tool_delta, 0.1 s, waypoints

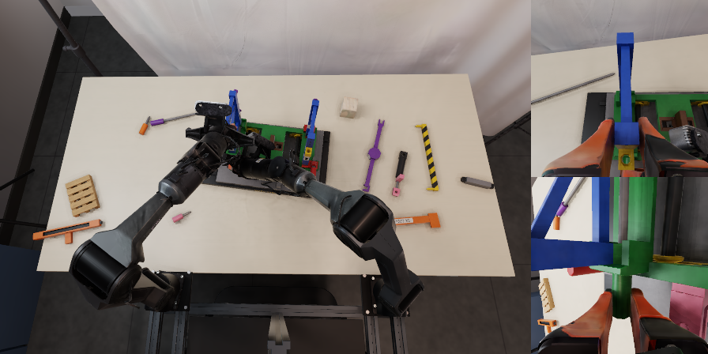R -120 891 351, -64 69 34, 70 71 -11, 17. L -123 739 396, 9 71 70, 99 1 -14, 18. Camera 980, -3 94 33, 100 3 0

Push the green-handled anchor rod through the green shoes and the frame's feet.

R498500500500500500512 L500500500500500500482
